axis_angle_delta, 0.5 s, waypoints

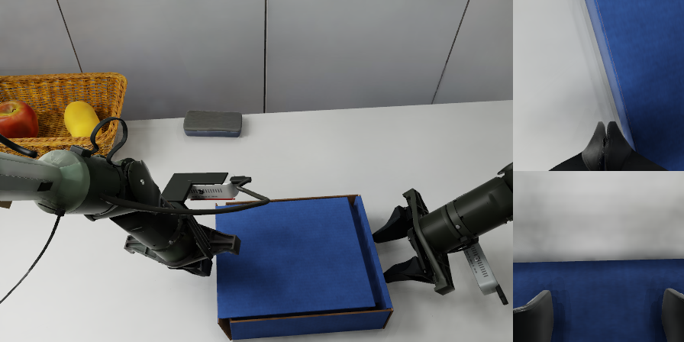R 272 -174 37, 0 67 -74, -100 0 0, 63. L 267 98 58, 11 -33 -94, -25 -92 29, 0. Camera -85 41 652, 66 -3 -75, -5 -100 0

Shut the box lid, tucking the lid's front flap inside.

right position: 0.0 0.0 0.0; rotation: 0.64 0.17 0.75 0.1; gripper: 6.4
left position: 0.4 -3.9 0.1; rotation: -0.86 -0.46 -0.22 1.3
